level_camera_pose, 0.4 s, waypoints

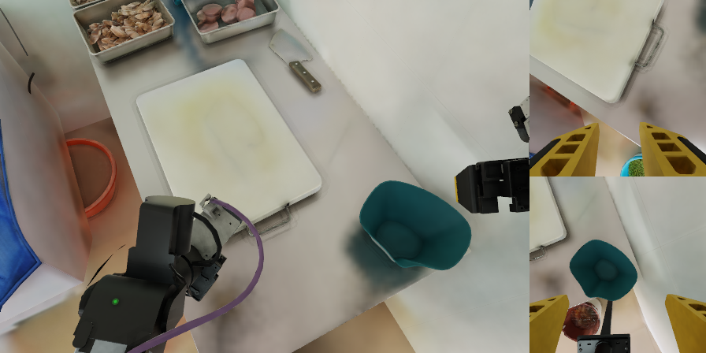R 328 442 226, -3 88 47, 100 -2 9, 93. L -104 570 175, 10 85 52, 79 25 -56, 36. Camera 750, 0 88 47, 100 0 0
R582611306497588547600498509093 L474643294510585552579525444036

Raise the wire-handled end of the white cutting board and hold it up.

L497666306523577559535550421024
